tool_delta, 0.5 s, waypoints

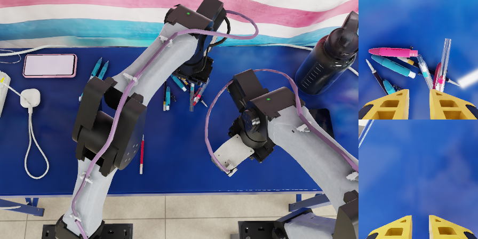R 165 784 208, 0 100 -1, -67 1 74, 12. L 36 777 384, 5 100 8, 92 -1 -40, 15. Camera 847, 1 94 33, 100 -1 0

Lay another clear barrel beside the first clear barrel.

R499500500500500500498 L520531515501495506499
